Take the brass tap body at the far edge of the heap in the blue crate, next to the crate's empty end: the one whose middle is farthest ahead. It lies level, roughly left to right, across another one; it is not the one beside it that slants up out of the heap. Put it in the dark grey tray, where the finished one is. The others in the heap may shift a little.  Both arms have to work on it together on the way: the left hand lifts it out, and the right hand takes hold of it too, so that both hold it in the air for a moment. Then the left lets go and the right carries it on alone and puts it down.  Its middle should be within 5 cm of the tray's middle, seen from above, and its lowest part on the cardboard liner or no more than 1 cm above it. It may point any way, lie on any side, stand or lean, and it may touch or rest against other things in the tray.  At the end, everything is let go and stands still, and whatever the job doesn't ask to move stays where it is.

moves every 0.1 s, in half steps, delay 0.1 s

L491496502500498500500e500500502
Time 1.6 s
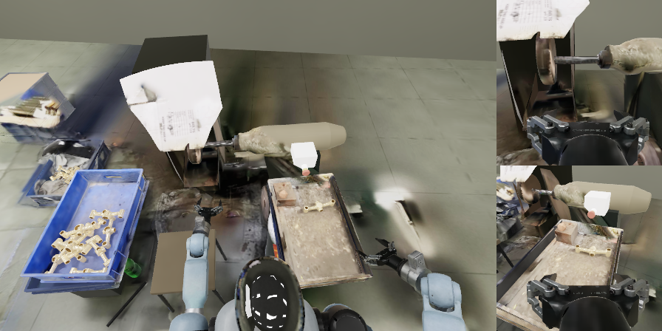C551 R613758354462559571589502545104e619727212 L442791432506525597600501493104e441791270

L468484510502490498500e498500510
L431466519505480495500e496498520
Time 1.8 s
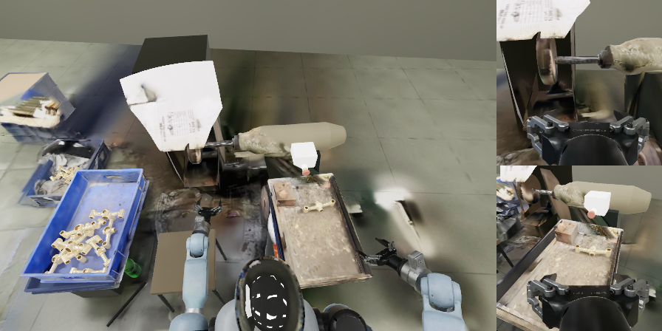C551 R613758354462559571589502545104e619727212 L441791433505525597600501495104e441790270

L397450525507472493500e494496529
L365440525510464492500e493494537
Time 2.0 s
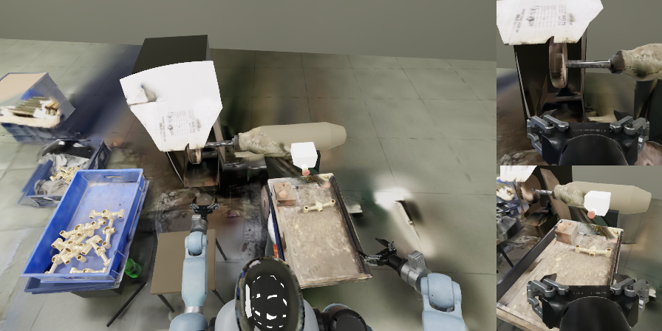C551 R613758354462559571589502545104e619727212 L433787435497523597600499503104e441790272

L342432518510456488500e494492544
L326428507511450484500e493490549
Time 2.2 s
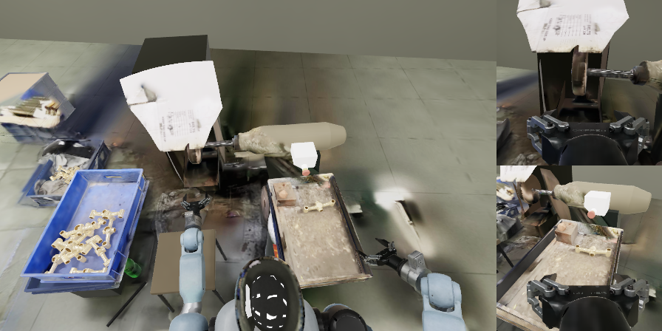C551 R613758354462559571589502545104e619727212 L418781437484520597598495517104e441790276

L316426493512446482500e491488555
L311432476510444478500e489484559
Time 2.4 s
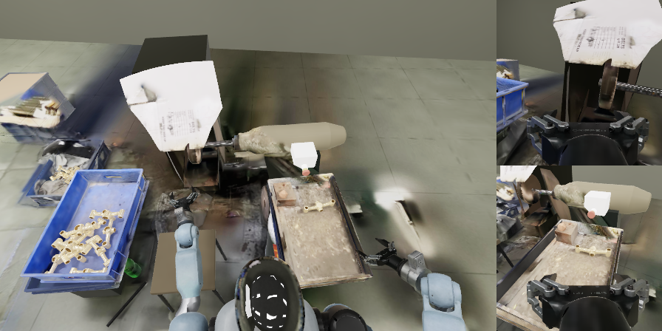C551 R613758354462559571589502545104e619727212 L399774437467518593593487535104e440789281

L314440460509444475500e488480561
L323452444508444471500e490478563
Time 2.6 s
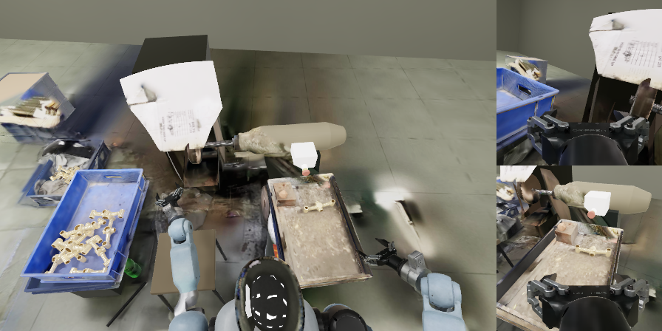C551 R613758354462559571589502545104e619727212 L380767433450518585582478553104e439787287

L338466432506446467500e490476563
L360480424504450466500e488472561
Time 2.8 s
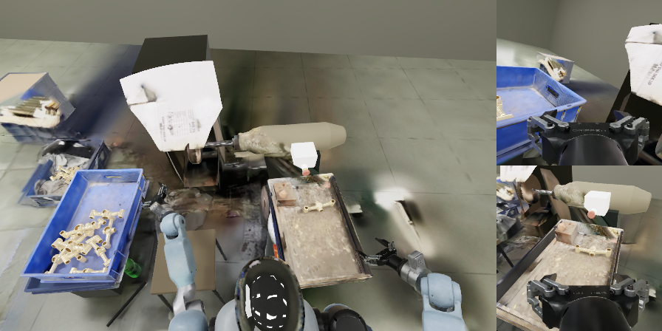C551 R613758354462559571589502545104e619727212 L362764427436523574567468568104e438785293

L381490420503452464500e489470559
L405502423501456464500e489470557
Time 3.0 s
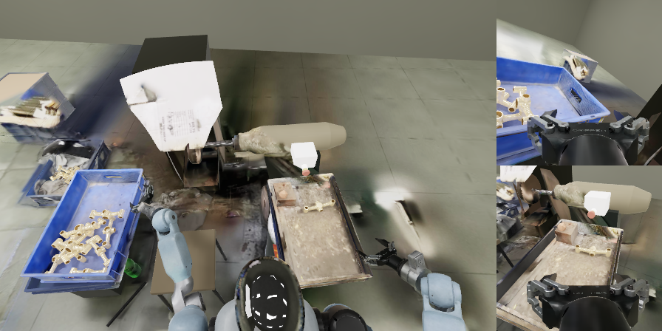C551 R613758354462559571589502545104e619727212 L348763418428531561548460578104e437782299

L427508427501462464500e490470553
L448514433501468464500e493470546
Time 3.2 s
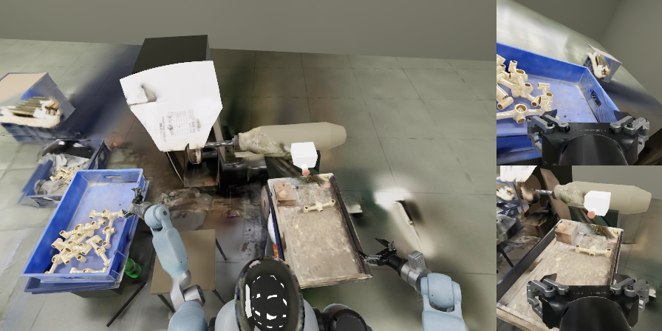C551 R613758354462559571589502545104e619727212 L339764410424542550530455584104e436779305

L464514442500474467500e492472541
L478514453499478471500e494476533
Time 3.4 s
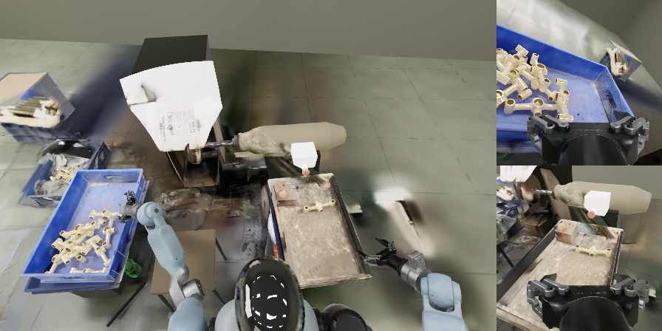C551 R613758354462559571589502545104e619727212 L335766403425552541514452586104e435776309

L489514463498484477500e495480527
L493508474499490484500e496486520
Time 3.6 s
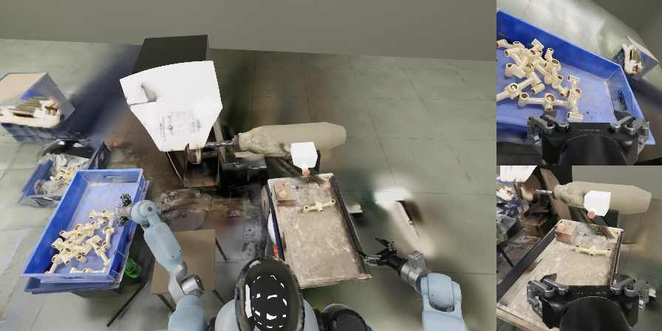C551 R613758354462559571589502545104e619727212 L333768398428559536503451587104e435774312

L497504485500494490500e498490512
L497500495e499496506
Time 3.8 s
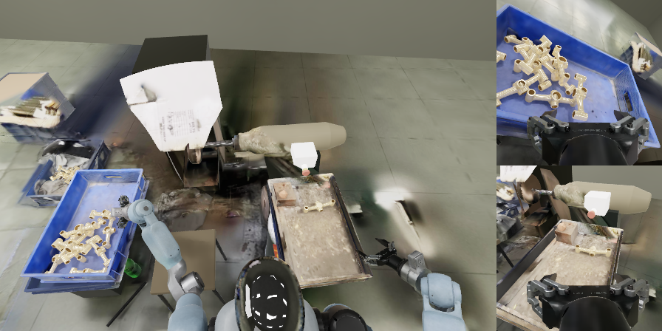C551 R613758354462559571589502545104e619727212 L333769396430563533498452588104e435773314

hold
hold
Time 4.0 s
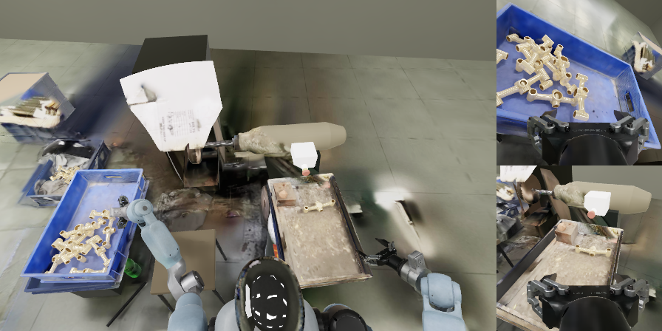C551 R613758354462559571589502545104e619727212 L333769395430564533497452588104e435772315

hold
hold
L482522509502504492482
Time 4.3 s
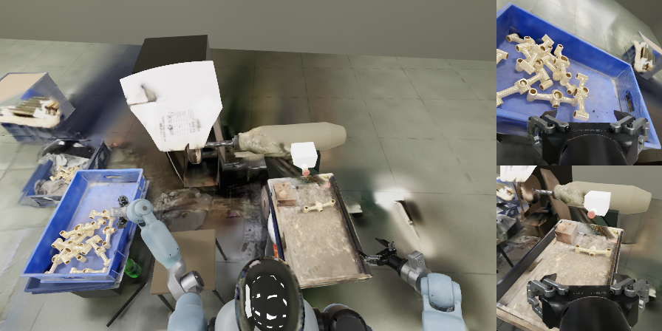C551 R613758354462559571589502545104e619727212 L333769395430564533497452588104e434772315

L464544519501510484482
L454552516499510482486
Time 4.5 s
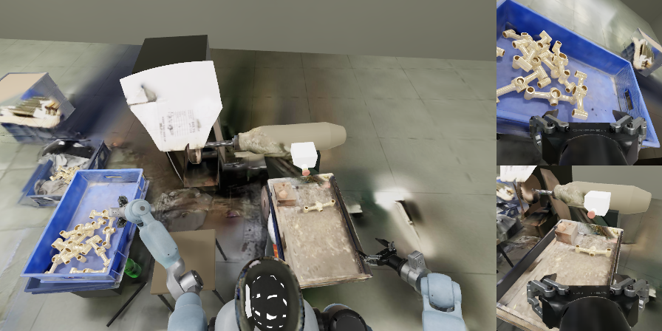C551 R613758354462559571589502545104e619727212 L331772397433566535498451587095e433771315

L456550518499510482478e432478491
L457554522500512480481e423474485
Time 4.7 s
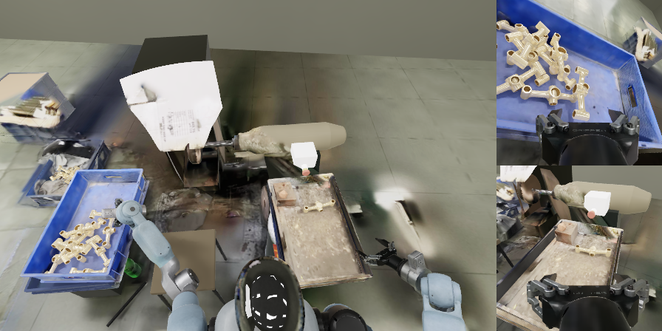C551 R613758354462559571589502545104e619727212 L327775399438569537498451587087e430770316

L455552514497510483487
L461556521497510483481
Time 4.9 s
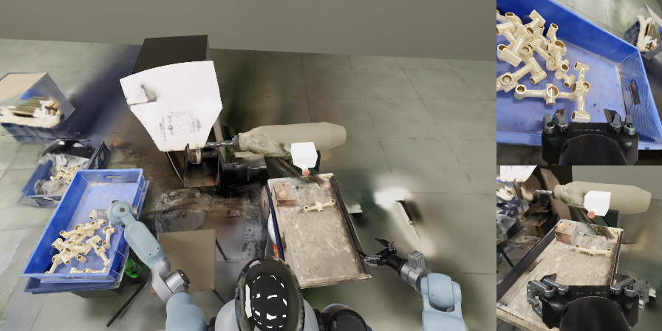C551 R613758354462559571589502545104e619727212 L322782402446574541498451587070e420766314

L463556523499510484483
L466554520499508485488e436466486
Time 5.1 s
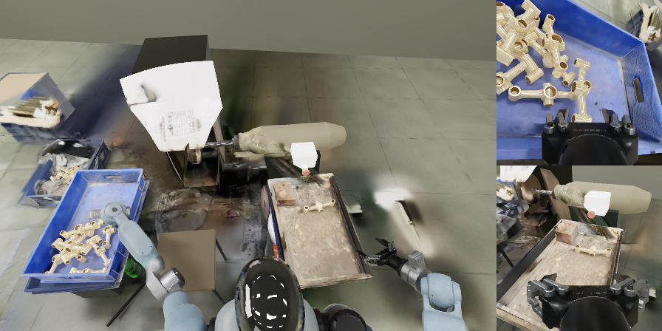C551 R613758354462559571589502545104e619727212 L318787404452576543499451587060e415763314

L480536510498504491500e447478478
L483532505
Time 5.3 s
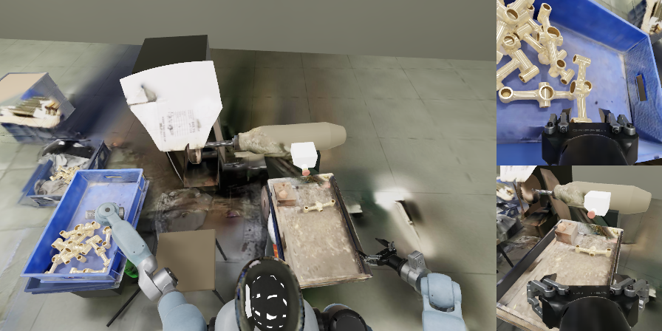C551 R613758354462559571589502545104e619727212 L315791406456578544498450587053e410760313

L489532514
L490532512
